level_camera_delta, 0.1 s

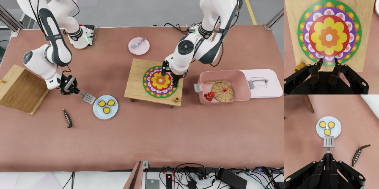R -471 903 355, 27 95 -13, -43 0 -90, 20. L 190 858 395, 4 100 -1, 18 0 98, 50. Camera 1046, -2 94 34, 100 2 0

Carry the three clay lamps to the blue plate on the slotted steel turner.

R500500500500500500480 L498501502501500501499
